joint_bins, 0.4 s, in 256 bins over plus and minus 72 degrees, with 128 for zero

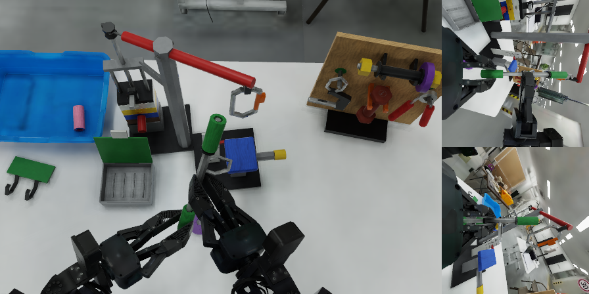R joints 8 -26 53 -103 -34 -17 -18, 366 54 271, 84 51 -18, 39 -80 -45, 15. L joints 18 37 -29 -89 29 -20 -27, 312 90 175, 57 -78 -26, -74 -62 24, 26. Camera 171 15 1012, 33 0 -94, 1 -100 0

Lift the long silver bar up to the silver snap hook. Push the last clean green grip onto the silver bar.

128 128 128 128 128 128 128 0 128 129 128 126 128 130 129 33
